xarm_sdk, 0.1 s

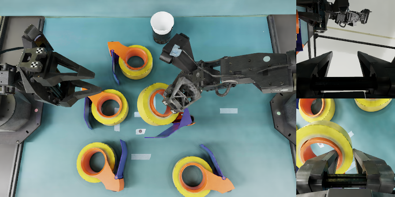R 43 -45 125, 8 50 -87, 79 -56 -25, 26. L 6 127 304, -1 -100 -1, 19 -1 98, 50. Camera -135 -4 679, 28 4 -96, 1 -100 -4
right.set_servo_cartesian([42.8, -44.8, 125.4, -163.8, -25.7, 47.3])
right.set_gripper_position(348)
left.set_servo_cartesian([5.8, 126.6, 304.1, 90.4, 10.7, -0.5])
left.set_gripper_position(675)

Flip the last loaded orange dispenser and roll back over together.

right.set_servo_cartesian([51.0, -40.1, 152.0, -154.8, -34.6, 41.9])
right.set_gripper_position(0)
left.set_servo_cartesian([5.7, 126.7, 304.4, 90.3, 10.7, -0.5])
left.set_gripper_position(679)
